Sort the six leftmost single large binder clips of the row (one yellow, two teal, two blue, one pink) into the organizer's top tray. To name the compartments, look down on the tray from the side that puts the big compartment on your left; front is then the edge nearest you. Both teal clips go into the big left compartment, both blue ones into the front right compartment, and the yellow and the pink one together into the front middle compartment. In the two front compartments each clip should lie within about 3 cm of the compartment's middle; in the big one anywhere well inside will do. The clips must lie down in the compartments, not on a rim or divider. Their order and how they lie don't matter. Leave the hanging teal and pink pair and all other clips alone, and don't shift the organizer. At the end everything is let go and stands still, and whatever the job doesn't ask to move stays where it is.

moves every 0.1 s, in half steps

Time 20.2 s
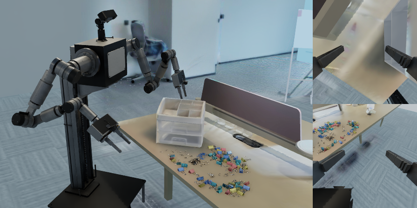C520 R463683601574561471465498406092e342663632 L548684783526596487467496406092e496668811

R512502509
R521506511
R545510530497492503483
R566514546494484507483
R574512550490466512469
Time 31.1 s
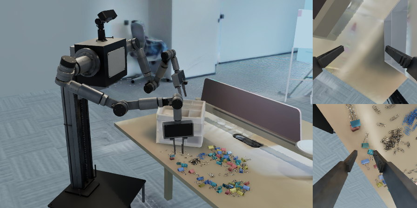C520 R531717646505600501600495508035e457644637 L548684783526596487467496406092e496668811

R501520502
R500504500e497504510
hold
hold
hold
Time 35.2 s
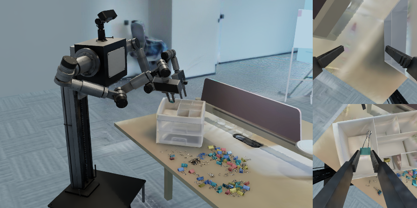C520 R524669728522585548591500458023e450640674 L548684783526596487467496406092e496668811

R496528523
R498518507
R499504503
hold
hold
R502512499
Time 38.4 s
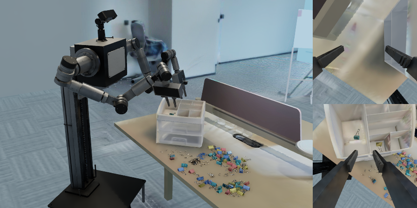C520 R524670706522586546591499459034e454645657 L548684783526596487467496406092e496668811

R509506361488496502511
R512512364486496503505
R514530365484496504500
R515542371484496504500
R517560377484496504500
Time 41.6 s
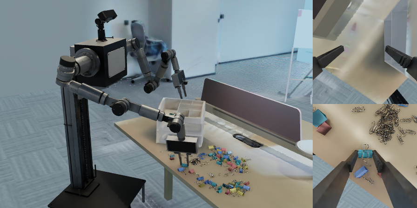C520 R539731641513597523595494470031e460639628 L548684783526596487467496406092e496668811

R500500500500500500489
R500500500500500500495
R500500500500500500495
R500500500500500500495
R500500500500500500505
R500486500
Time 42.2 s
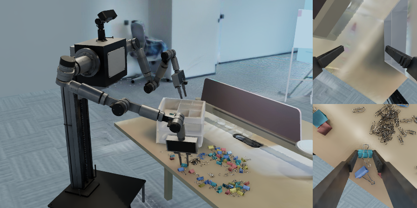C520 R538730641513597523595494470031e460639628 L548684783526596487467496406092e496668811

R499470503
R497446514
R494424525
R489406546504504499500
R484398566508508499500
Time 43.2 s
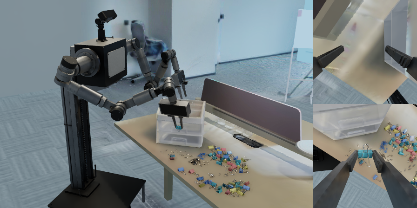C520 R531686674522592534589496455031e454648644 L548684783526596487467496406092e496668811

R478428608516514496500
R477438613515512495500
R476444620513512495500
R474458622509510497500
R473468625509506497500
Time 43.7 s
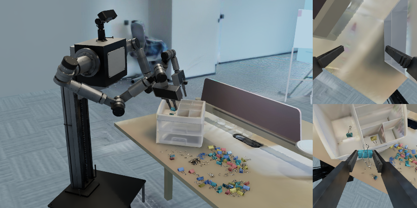C520 R525671705529586542583499445031e449648662 L548684783526596487467496406092e496668811

R476490609506504498500
R480508590
R488520554e488510509
R495526521e495516485
R499518504
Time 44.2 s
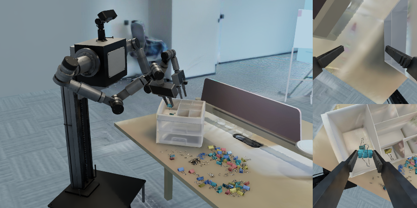C520 R521674721530585543583499444031e445650670 L548684783526596487467496406092e496668811

R500506500
hold
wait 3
R500514500502502499500
R500530500
R500552500
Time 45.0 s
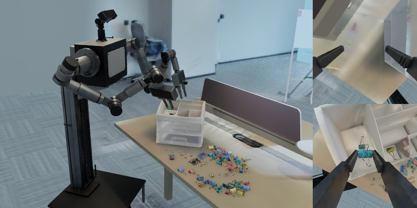C520 R521677721531585543582499443031e443652669 L548684783526596487467496406092e496668811

R500568500
R500558500e484526480
R500538500e492518479
R500520500500500500514
R500506500
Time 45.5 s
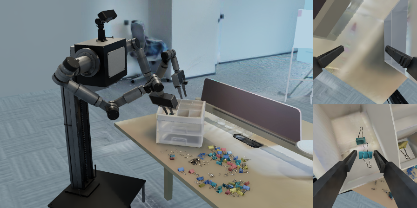C520 R521690722531585544582499443041e440657666 L548684783526596487467496406092e496668811

R500500500502502499496
R500500500500500500493
R500500500500500500495
hold
hold
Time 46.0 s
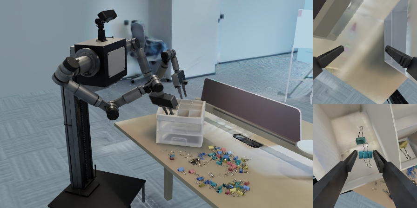C520 R521690722531584544582499443035e440657666 L548684783526596487467496406092e496668811

hold
hold
R500486500
R500472500
R500446500
R502426499
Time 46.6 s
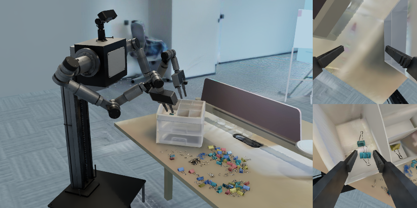C520 R521682721531584544582500442035e442655666 L548684783526596487467496406092e496668811

R504438471
R505454443e530490459
R511472409499518503500e518506449
R514486382499536504500
R510502388500552506506
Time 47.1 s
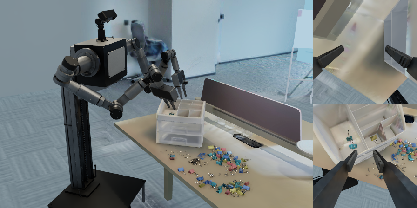C520 R524672700537585537569501428036e446654658 L548684783526596487467496406092e496668811

R510512398500562506506
R510518416500562506505
R507520425500564506500
R505524432500564506500
R506526434500562506500
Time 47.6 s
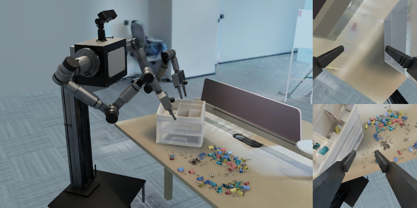C520 R526678678547588512515505401042e442658659 L548684783526596487467496406092e496668811

R503530439501562508500
R504532441501562508500
R503532445500562506500
R503534445498562507500
R505538443499562509500
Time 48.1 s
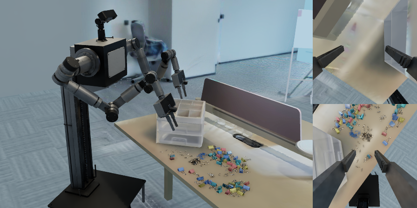C520 R526686664540591488460505408042e441657663 L548684783526596487467496406092e496668811

R505540443500564506500
R503546439500562506500
R505552437501562508500
R508566429500558506500
R509578420498556507500
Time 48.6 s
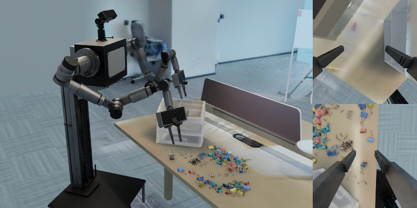C520 R528703645518593469412501452042e447651661 L548684783526596487467496406092e496668811

R510580435499534504500
R512580457500510500500
R507560474
R505536485
R504518492
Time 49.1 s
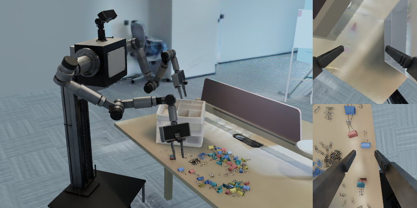C520 R530719636514593467408500461042e450651655 L548684783526596487467496406092e496668811

R501504497
hold
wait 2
R502512493
R503526486
R508542480
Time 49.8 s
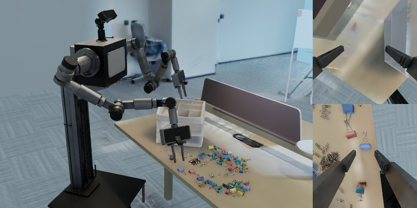C520 R531723634514593467408500461042e451651653 L548684783526596487467496406092e496668811

R510554475
R508542480
R504526488
R502512495500500500495
R501502497500500500495
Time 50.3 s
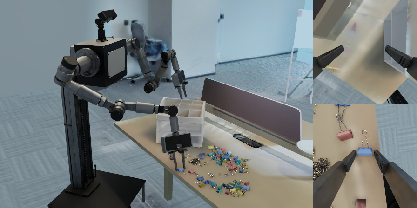C520 R532731630514593467408500461040e452649649 L548684783526596487467496406092e496668811

R502500499500500500489
R500500500500500500489
R500500500500500500489
R500500500500500500489
R500500500500500500489
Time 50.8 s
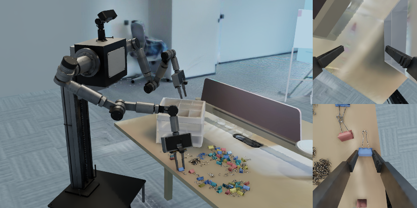C520 R532731630514593467408500461030e453649649 L548684783526596487467496406092e496668811

R500500500500500500495
R500500500500500500495
R501486502500500500495
R501470502500500500506
R503444514497494499500
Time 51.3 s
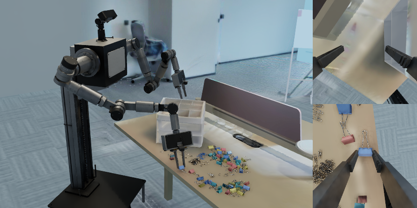C520 R533726630515593466408500461030e452650650 L548684783526596487467496406092e496668811

R509420524497488499500
R516408543495466498500
R521404556490446495500
R519418559489440493500
R518434555490438495500
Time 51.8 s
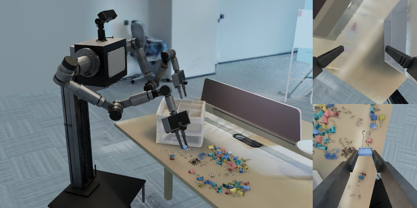C520 R537704641530590468429499430030e448653657 L548684783526596487467496406092e496668811

R517444553490438495500
R517450551489438493500
R516456550489438493500
R517458547490438495500
R518458549490436495500
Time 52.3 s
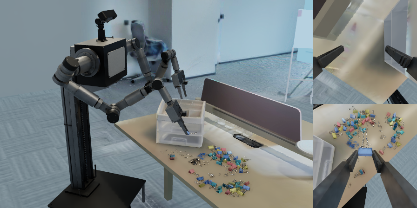C520 R542689657551585486488490401030e444657655 L548684783526596487467496406092e496668811

R517460551489438493500
R517462551489438493500
R519462551490438495500
R520464554490438495500
R519464559490438495500
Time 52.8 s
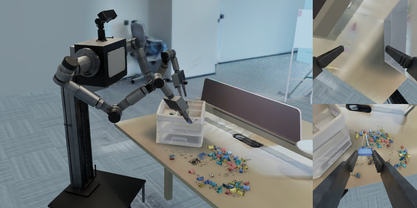C520 R547679672556582510546479414030e448654650 L548684783526596487467496406092e496668811

R521464565489438493500
R526466571489436493500
R530470589490438495500
R535470602490442495500e545430530
R534486598494460496500e531438544
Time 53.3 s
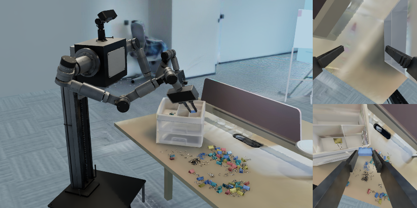C520 R555672694548582532583469454030e458642650 L548684783526596487467496406092e496668811

R527502586497480499500
R517516551497492499500
R508526521
R502518506
hold
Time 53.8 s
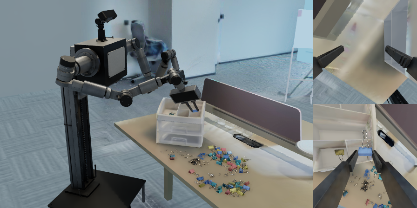C520 R558676704546582534586468459030e460637656 L548684783526596487467496406092e496668811

hold
hold
R503510501
R503520503
R503538501
R500554500502498499500
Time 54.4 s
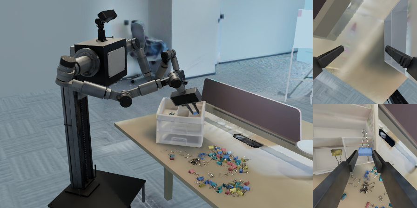C520 R559680705547581534585467460030e459638656 L548684783526596487467496406092e496668811

R500544500
R500530500
R500516500501500502514
hold
R498500501500500500496e494502513
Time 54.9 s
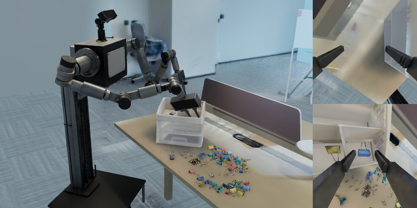C520 R559688704546582535586468460040e458640656 L548684783526596487467496406092e496668811

R500500500500500500493e494502513
R500500500500500500495
hold
hold
hold
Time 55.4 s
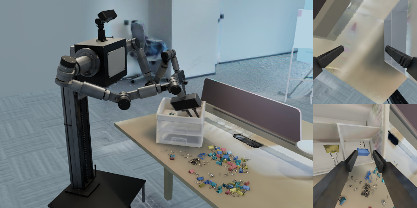C520 R559688704547581535586468460033e457640657 L548684783526596487467496406092e496668811

hold
hold
hold
hold
R500484500
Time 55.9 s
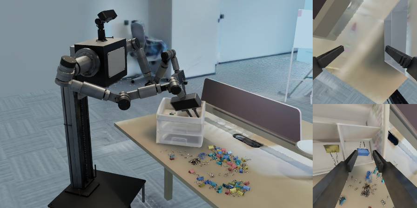C520 R559687704546582535586468460033e457640657 L548684783526596487467496406092e496668811

R500470500
R499450496
R497434491
R488450455502504499500
R478470423502508499500
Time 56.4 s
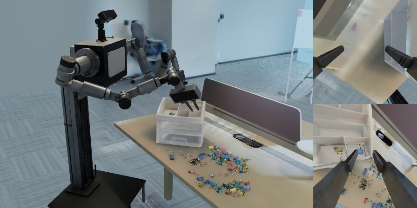C520 R557674698548581535585467459033e458640656 L548684783526596487467496406092e496668811

R472492400505532502500
R466504391510554505500e454562498
R471514404510562505506e452554515
R475522420512566504506
R477528432512562504505
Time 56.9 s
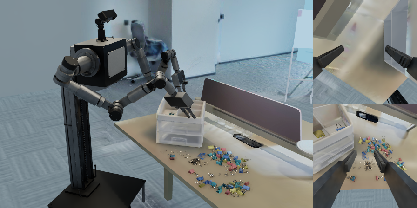C520 R550675674558580517557475422038e449653655 L548684783526596487467496406092e496668811

R479530437510562505500
R482532445510564505500
R483532447512564504500
R483536449512562504500
R484538450510562503500
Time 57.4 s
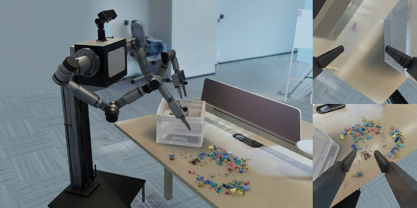C520 R545685657555582488495489401041e442656662 L548684783526596487467496406092e496668811

R484540450510562505500
R483542449512564504500
R483548449512562504500
R484552444510562505500e519488487
R485566435510562505500e522490473
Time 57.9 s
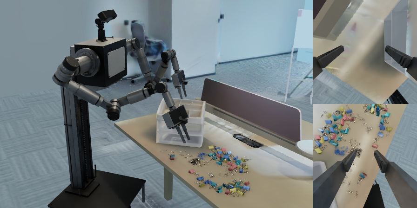C520 R540699644538587469439499421041e444653663 L548684783526596487467496406092e496668811

R486580426510560503500
R500582441505536502500
R516580456501512502500
R517558470
R511534483
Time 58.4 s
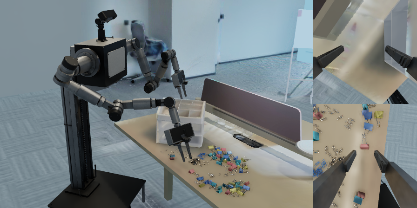C520 R541717631529589464422499437041e449652655 L548684783526596487467496406092e496668811

R505516492
R502504499
hold
hold
hold
R502512495
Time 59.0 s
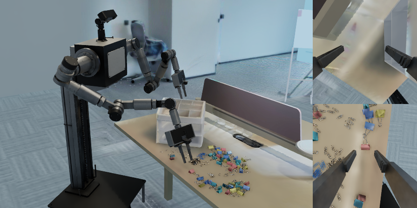C520 R542720630529589464423500437041e450651654 L548684783526596487467496406092e496668811

R507526489
R513542483
R516552479
R513538483
R509524488
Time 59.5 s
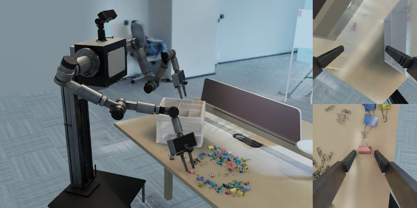C520 R545730626529589464422499437041e454648649 L548684783526596487467496406092e496668811

R506510493502500499495
R501502497502500499495
R500502500500500500489
R500502500500500500489
R502500499500500500489
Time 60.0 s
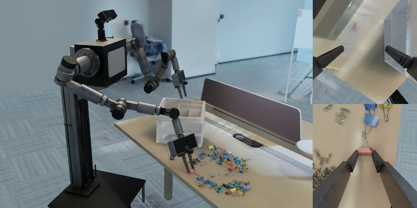C520 R546731626529589465422500437029e455647648 L548684783526596487467496406092e496668811

R500500500500500500489
R500500500500500500489
R502498499500500500495
R500500500500500500495
R500500500500500500495
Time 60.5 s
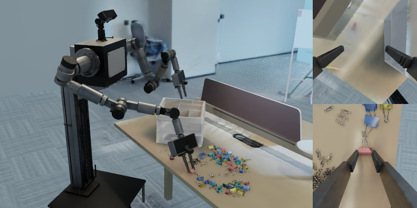C520 R546731626529589465422500437029e455647648 L548684783526596487467496406092e496668811

R500500500500500500505
R500484500500500500506
R499470503
R498442518498494501500
R498416530498490501500
R493406551494470502500
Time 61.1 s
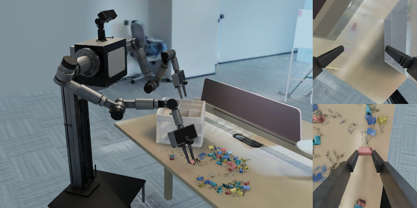C520 R546715629532588465428499431029e452649653 L548684783526596487467496406092e496668811

R492396567489450504500
R496406570488442502500
R497422567488436502500
R495436568487436505500
R495442563487438505500
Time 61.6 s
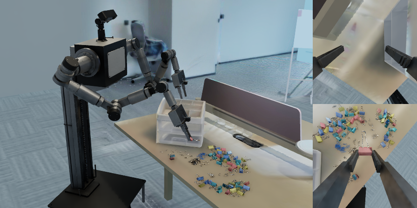C520 R545693647546586477478485404029e446653660 L548684783526596487467496406092e496668811

R495444563486436503500
R495448562486436503500
R495452562487438505500
R496452565487438505500
R496454570486436503500
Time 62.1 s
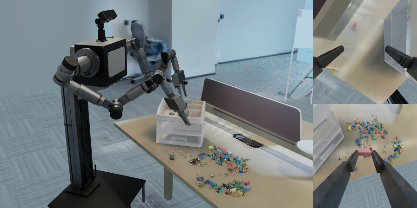C520 R543679666551586496539473412029e448651660 L548684783526596487467496406092e496668811

R496456572488436502500
R495456580488436502500
R494458587486436503500
R492462605486440503500
R491466620488444502500
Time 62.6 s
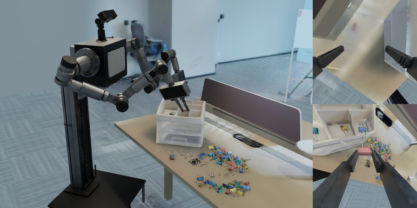C520 R542669690545588514582466453029e454643661 L548684783526596487467496406092e496668811

R492484612492462503500
R494504594496482501500
R495518557498492501500
R497528527
R499518509
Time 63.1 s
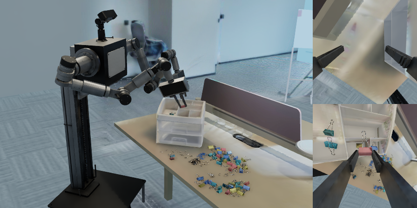C520 R540672708541589517588466467029e455638668 L548684783526596487467496406092e496668811

R499504503
hold
hold
R500514500
R502530499
R500554500
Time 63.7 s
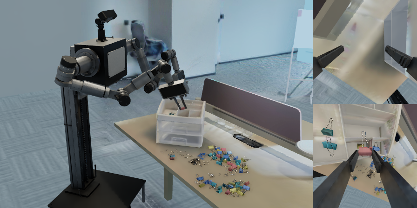C520 R540676708542589517588465467029e453640668 L548684783526596487467496406092e496668811

R500570500
R500560500
R498540501
R498520501499500498514
R500506500
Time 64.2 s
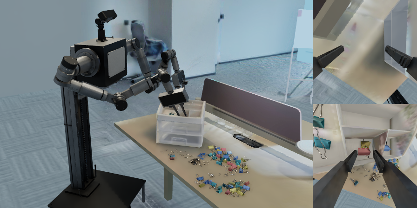C520 R540687709542589517588465467038e450646668 L548684783526596487467496406092e496668811

R500502500502500499496e503502490
R500500500502500499493e505502490
hold
hold
hold
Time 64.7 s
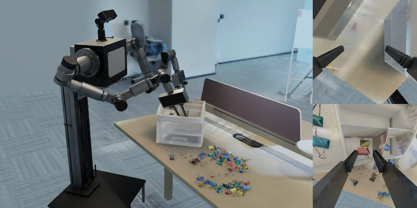C520 R540688708542589517587465466034e450646667 L548684783526596487467496406092e496668811

hold
hold
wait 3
R500484500
R500470500
R500450494
